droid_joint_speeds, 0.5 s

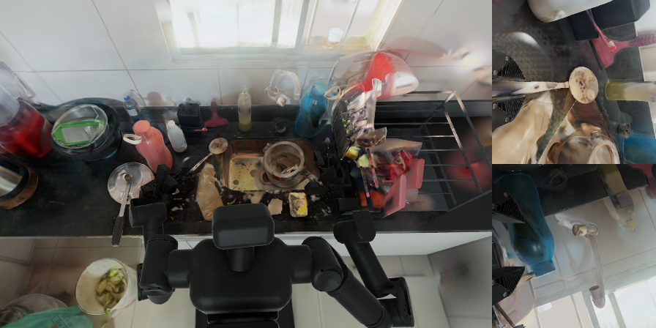R joints 41 -41 -32 -152 21 21 18, 447 -315 268, 98 17 -10, 15 -32 94, 56. L joints 7 13 15 -125 -13 43 -65, 460 239 33, 66 -57 -49, -66 -75 0, 21. Camera -101 -14 1185, 46 -1 -89, -2 -100 0

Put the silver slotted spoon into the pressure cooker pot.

[0.00, 0.00, 0.00, 0.00, 0.00, 0.00, 0.00, 0.48, -0.31, 0.34, -0.02, -0.13, 0.17, 0.33, -0.36, 1.00]
